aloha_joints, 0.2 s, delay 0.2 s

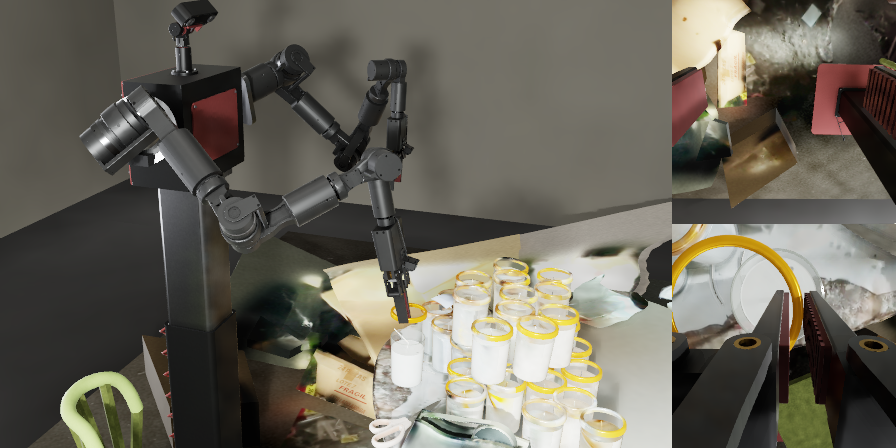R joints -45 67 80 -82 37 104 36, 593 -230 176, 21 0 -98, 0 -100 0, 9. L joints 51 72 -97 -112 -48 142 -51, 369 463 252, -2 -2 -100, 4 -100 2, 86. Camera 981 -1740 959, -32 88 -34, 94 34 0
[0.891, 1.262, -1.688, -1.962, -0.837, 2.482, -0.883, 1.00, -0.787, 1.163, 1.390, -1.433, 0.640, 1.817, 0.628, 0.10]

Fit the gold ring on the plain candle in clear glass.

[0.891, 1.262, -1.688, -1.962, -0.837, 2.482, -0.883, 1.00, -0.813, 1.134, 1.407, -1.434, 0.660, 1.799, 0.600, 0.00]
